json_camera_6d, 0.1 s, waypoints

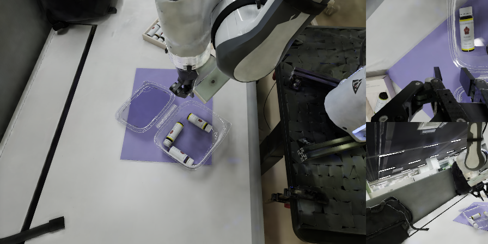R 33 -90 666, 11 32 94, -71 69 -15, 33. Camera 668, -1 -45 -90
{"arm": {"position": [0.033, -0.090, 0.666], "rotation": [0.694, 0.653, -0.303, -0.712, 0.686, -0.152], "gripper": 0.033}}

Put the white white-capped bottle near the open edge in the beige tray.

{"arm": {"position": [0.038, -0.026, 0.629], "rotation": [0.752, 0.594, -0.285, -0.642, 0.758, -0.115], "gripper": 0.033}}
